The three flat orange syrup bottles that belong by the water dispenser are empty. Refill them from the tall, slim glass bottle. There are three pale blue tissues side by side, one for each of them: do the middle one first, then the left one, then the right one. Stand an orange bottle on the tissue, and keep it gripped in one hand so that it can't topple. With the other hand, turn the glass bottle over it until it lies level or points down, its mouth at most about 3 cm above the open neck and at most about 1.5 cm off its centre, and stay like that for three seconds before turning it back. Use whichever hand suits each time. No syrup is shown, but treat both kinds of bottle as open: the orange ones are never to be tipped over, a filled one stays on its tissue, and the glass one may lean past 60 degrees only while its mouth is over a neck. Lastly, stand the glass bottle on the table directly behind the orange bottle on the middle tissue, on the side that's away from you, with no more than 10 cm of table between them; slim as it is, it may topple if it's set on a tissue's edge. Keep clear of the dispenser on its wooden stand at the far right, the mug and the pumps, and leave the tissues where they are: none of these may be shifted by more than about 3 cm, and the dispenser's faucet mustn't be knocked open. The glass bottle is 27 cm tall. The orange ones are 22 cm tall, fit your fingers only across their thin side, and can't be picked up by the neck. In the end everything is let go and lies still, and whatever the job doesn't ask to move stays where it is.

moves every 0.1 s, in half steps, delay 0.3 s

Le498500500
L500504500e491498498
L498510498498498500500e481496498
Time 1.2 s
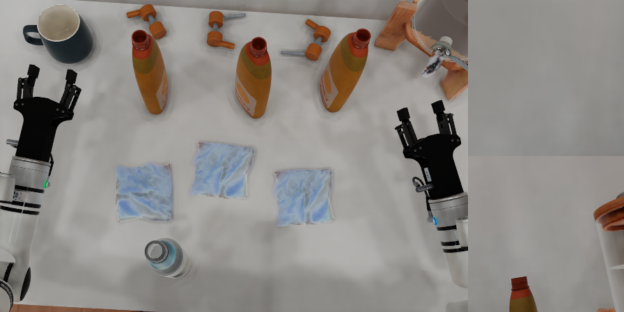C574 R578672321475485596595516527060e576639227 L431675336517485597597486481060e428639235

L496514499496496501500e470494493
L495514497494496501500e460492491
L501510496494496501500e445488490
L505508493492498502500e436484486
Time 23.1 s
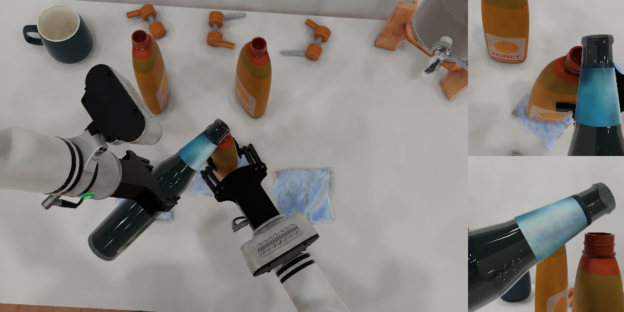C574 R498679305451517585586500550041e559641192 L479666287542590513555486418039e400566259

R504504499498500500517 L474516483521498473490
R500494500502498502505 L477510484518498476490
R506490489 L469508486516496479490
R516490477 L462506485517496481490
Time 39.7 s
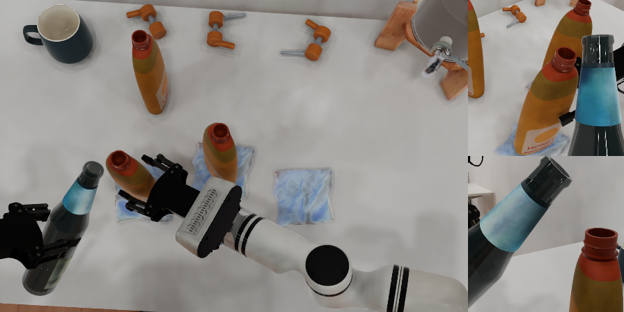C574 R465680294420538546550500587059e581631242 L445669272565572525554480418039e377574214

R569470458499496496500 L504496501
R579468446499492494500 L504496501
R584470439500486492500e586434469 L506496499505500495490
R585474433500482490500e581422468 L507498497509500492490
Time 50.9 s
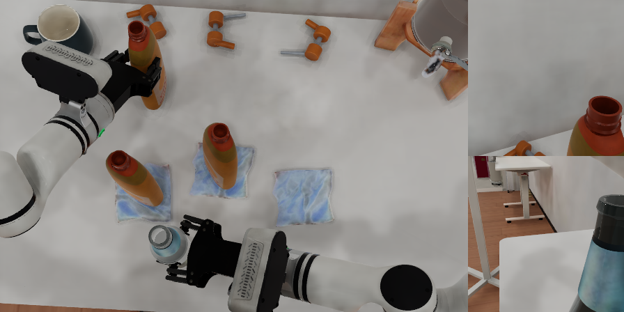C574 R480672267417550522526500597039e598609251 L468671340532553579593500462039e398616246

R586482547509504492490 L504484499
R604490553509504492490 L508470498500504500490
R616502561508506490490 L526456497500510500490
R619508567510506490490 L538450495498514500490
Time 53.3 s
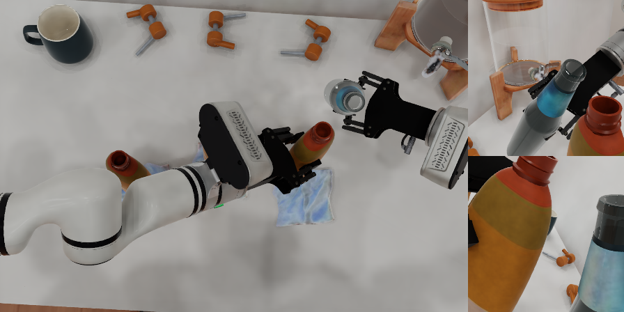C574 R547670324426545550529453584039e609607236 L531663298575554538544501410039e416609264

R505496505 L506542491
R503496504 L505530493
R503496504 L503514495
R503496504 L503506495
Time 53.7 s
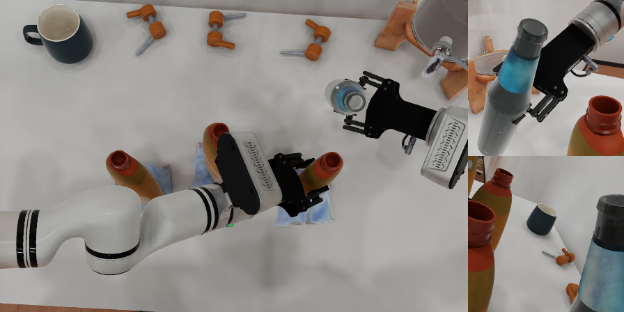C574 R547670324426545551529453584039e609607236 L535675292578554533538501408039e419616261

R505496505 L503504495
R505496505 L501504496
R505496505 L501504496
R505496505 L501504496
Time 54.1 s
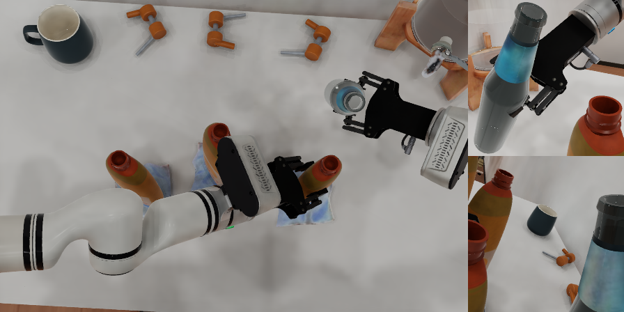C574 R547670324426545551529453584039e609607236 L536676292578553533538500408039e419618260

R505496505 L501504496
R503496506 L501504496
R503496506 L501504496
R503496506 L499504496
R503496506 L499504496
R503496506 L500504498
R503496506 L500504498
R503496504 L500504498
L498504498
L498504498
L498504498
R500498498506500499490 L498504498
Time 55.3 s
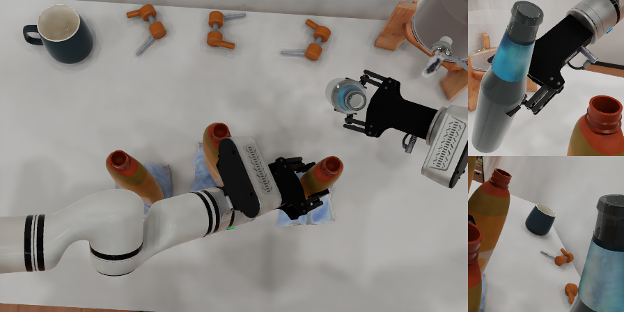C574 R547669325426545551530453583039e609608235 L536676292578553532538500408039e420618260

R499498496512500498490 L498504498
R498502488517500495490
R497502484523500492490
R496500480530502488490
R498498478536502487490
R498496478536502487490
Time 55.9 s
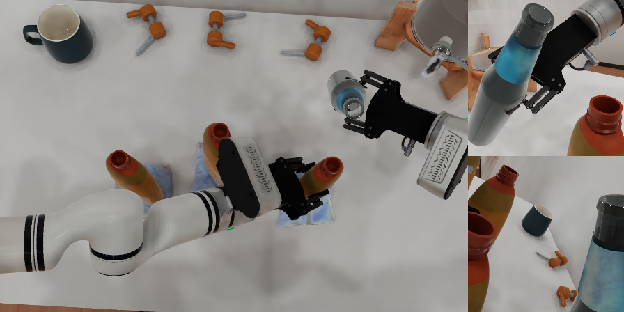C574 R546668324428540556526440576039e609611230 L536676292578553532538500408039e420618260

R499494484537502489490
R499484494537502489490
R498480498537502489490
R497470505539500489490
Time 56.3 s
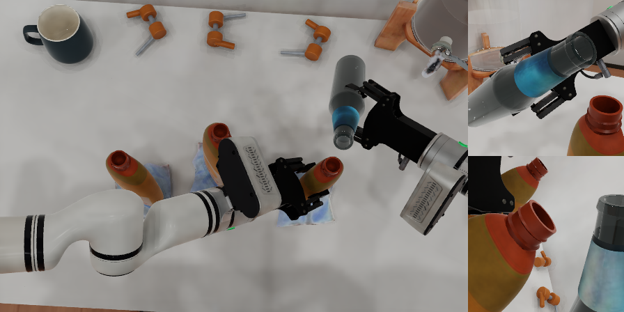C574 R546666321432531566519421558039e608617220 L536676292578553532538500407039e420619260

R497466505539500489490
R499462506539500489490
R497462505539498489490
R496462503535498491490e461532497
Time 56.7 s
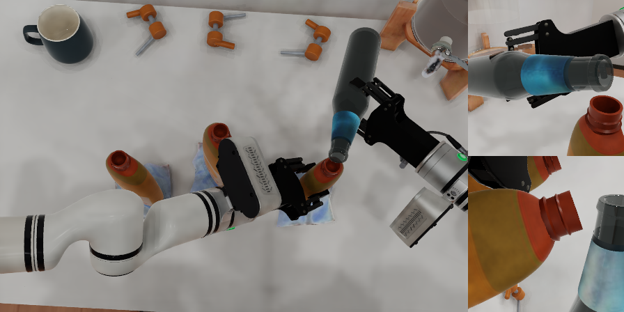C574 R547660322435518574510406532039e601625213 L536676292578553532538500407039e420619260

R492462500533498492490e463528499
R489468494529498492490
R491474494523498494490
R495480497515498495490
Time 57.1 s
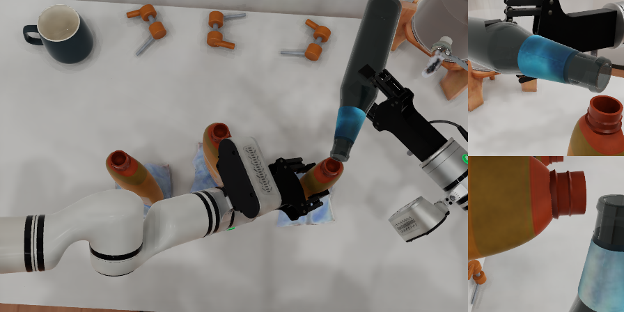C574 R548652324436503577500400504039e595631212 L536676292579553532538500407039e420619260

R493484497512498498490
R493490497508498498490
R493494497
R496496499
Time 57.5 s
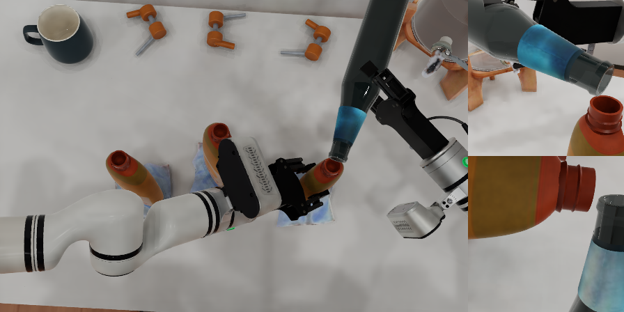C574 R548647323435495576495401489039e592633212 L536676292579553532538500407039e420619260

R496498499
R496498499
R496498499
R496498499
R496498499
R498498498
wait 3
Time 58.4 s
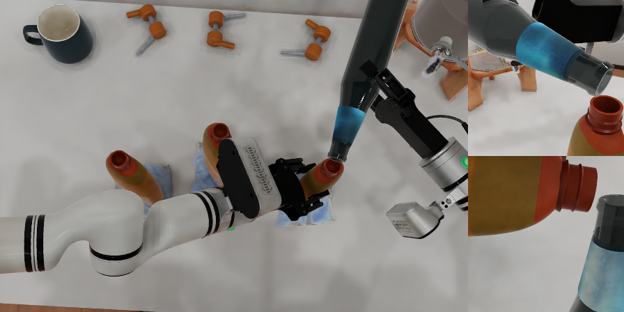C574 R547646323435493576494401487039e591634212 L536676292579553532538500407038e420619260

hold
hold
hold
hold
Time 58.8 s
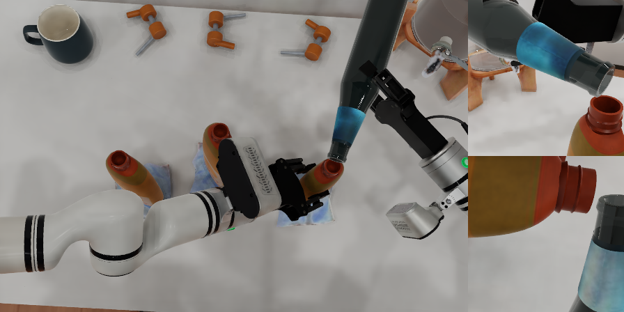C574 R547646323435493576495401487039e591634212 L536676292579553532538500407038e420619260

hold
hold
hold
hold
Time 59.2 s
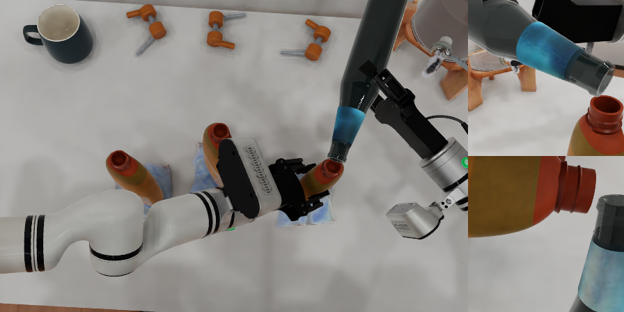C574 R547646323435493575495401487039e591634212 L536676291579553532538500407038e420619260

hold
hold
hold
hold
